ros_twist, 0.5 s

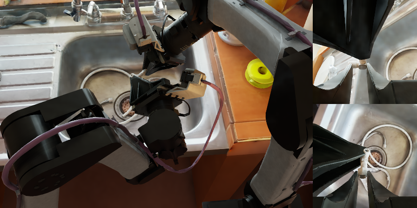R 302 -10 133, -13 75 -64, 92 33 21, 12. L 291 10 109, 99 16 4, 14 -66 -73, 18. Camera -117 4 701, 50 -4 -87, -8 -100 0

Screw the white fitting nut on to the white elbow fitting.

right_twist: {linear: {x: 0.001, y: 0.004, z: -0.003}, angular: {x: 0.00, y: 0.00, z: 0.00}}
right_gripper: {position: 0.000}
left_twist: {linear: {x: -0.002, y: 0.003, z: -0.003}, angular: {x: 0.00, y: 0.01, z: 0.03}}
left_gripper: {position: 0.000}
